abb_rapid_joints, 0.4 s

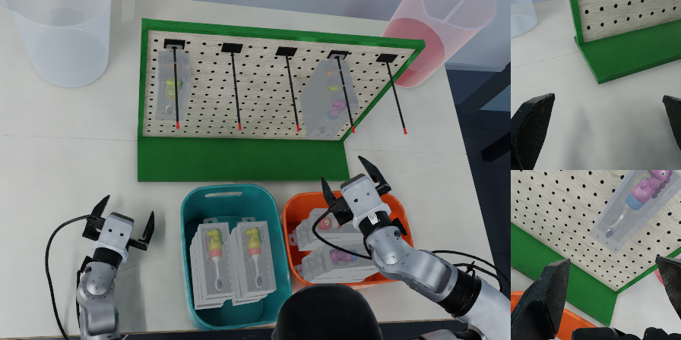R joints -101 -97 71 -43 99 35 -36, 326 -136 257, 93 22 -30, 34 -79 50, 67. L joints -2 26 12 -10 -16 15 -26, 327 218 56, 92 -30 -25, -33 -94 -9, 82. Camera 8 211 978, 39 -24 -89, -7 -97 23
T_ROB_R: MoveAbsJ [-100.8,-97.2,70.5,-43.4,99.1,35.4,-36.1], vmax, fine, tool0;
T_ROB_R: g_MoveTo 66.5;
T_ROB_L: MoveAbsJ [-1.6,26.2,12.3,-9.5,-16.1,15.1,-26.3], vmax, fine, tool0;
T_ROB_L: g_MoveTo 82.4;

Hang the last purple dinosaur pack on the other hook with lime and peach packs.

T_ROB_R: MoveAbsJ [-107.4,-104.1,66.5,-43.5,81.9,57.0,8.1], vmax, fine, tool0;
T_ROB_R: g_MoveTo 67.1;
